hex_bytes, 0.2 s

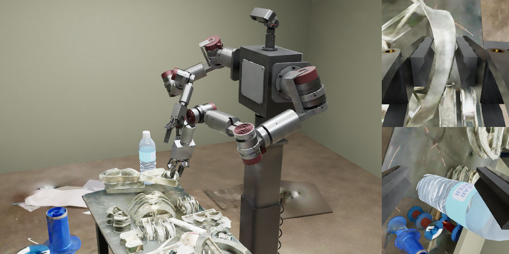R -98 778 1887, -29 78 -56, -49 -62 -61, 63. L -66 833 1682, -21 90 39, 91 3 41, 22. Camera 966, 0 34 94, 100 0 0

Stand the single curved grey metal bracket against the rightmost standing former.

9918FE9DE5FE9706563FC72D8917826428BDAC5FFF
